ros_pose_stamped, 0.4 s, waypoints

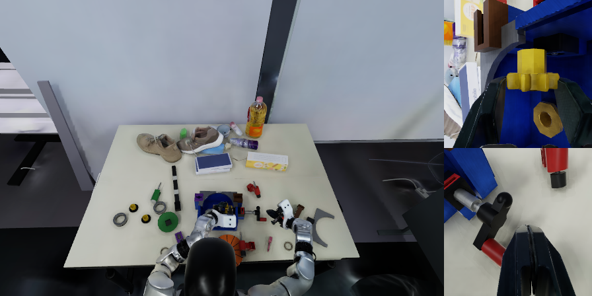R 378 -221 49, 56 70 -45, 68 -70 -22, 0. L 364 -31 77, 70 -46 -55, -63 -3 -78, 40. Camera -84 -17 987, 66 2 -75, 7 -100 3
right_pose: {position: {x: 0.3777, y: -0.2209, z: 0.0487}, orientation: {x: -0.808, y: -0.267, z: -0.442, w: 0.284}}
right_gripper: {position: 0.0000}
left_pose: {position: {x: 0.3639, y: -0.0312, z: 0.0775}, orientation: {x: -0.556, y: 0.680, z: -0.455, w: 0.142}}
left_gripper: {position: 0.0395}

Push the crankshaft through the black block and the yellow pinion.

right_pose: {position: {x: 0.3758, y: -0.2228, z: 0.0478}, orientation: {x: -0.809, y: -0.264, z: -0.440, w: 0.285}}
left_pose: {position: {x: 0.3650, y: -0.0312, z: 0.0772}, orientation: {x: -0.552, y: 0.681, z: -0.458, w: 0.149}}
left_gripper: {position: 0.0000}
